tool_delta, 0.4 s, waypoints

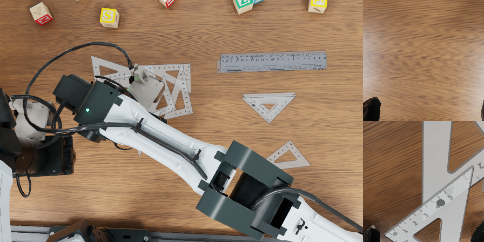R -176 837 103, 3 100 2, 90 -2 -43, 72. L -325 765 36, 0 100 1, 100 0 6, 73. Camera 851, -11 99 13, 99 11 0

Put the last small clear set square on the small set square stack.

R500498498503499500501 L500500500500500500501
